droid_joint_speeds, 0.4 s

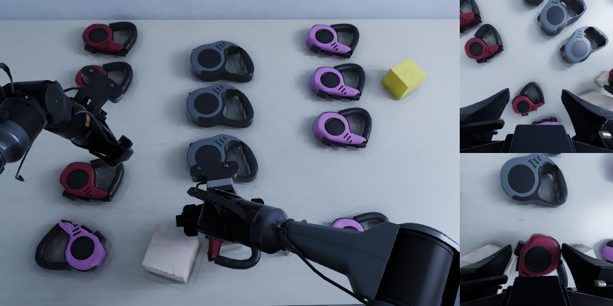R joints 65 109 -67 -16 50 69, 208 -1 74, 24 -3 -97, 7 -100 5, 98. L joints -8 95 -63 -12 51 37, 338 219 147, 21 -17 -96, -61 -79 1, 99. Camera 1 5 851, 40 -2 -92, 0 -100 2

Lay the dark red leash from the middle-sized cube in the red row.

[0.05, -0.11, -0.06, 0.04, 0.17, -0.02, 0.00, 0.00, 0.00, 0.00, 0.00, 0.00, 0.00, 0.00]
